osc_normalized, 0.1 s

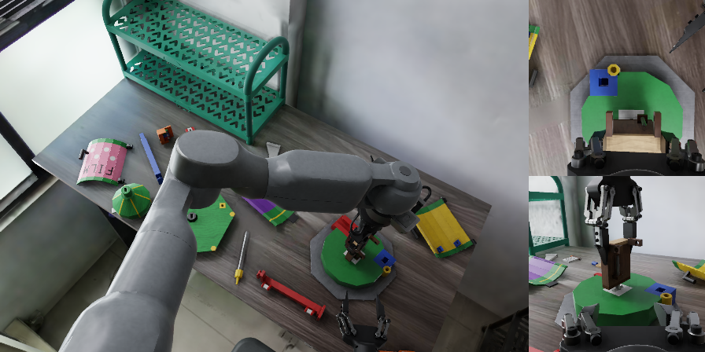R 418 11 70, 87 43 -25, 44 -90 -1, 70. L 515 71 103, 0 -1 -100, -97 25 0, 62. Camera 62 53 1073, 43 28 -86, 54 -84 0

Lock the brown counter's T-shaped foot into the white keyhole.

[0.000, 0.000, 0.000, 0.000, 0.000, 0.000, -0.57, 0.004, 0.000, -0.016, 0.000, 0.000, 0.000, 0.53]
